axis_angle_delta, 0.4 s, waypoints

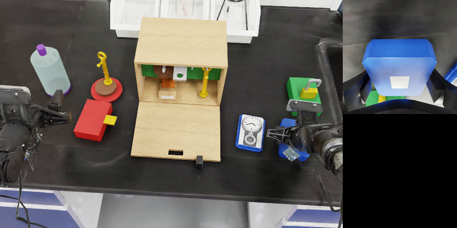R 504 -321 17, 52 -8 -85, 14 99 0, 73. L 460 306 217, 96 0 -29, 1 100 1, 63. Camera 17 -17 816, 56 4 -82, 7 -100 0

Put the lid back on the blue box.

right position: -0.1 0.8 4.1; rotation: 0.17 0.83 0.52 0.3; gripper: 6.4
left rotation: -0.88 0.03 0.48 0.1; gripper: 6.3
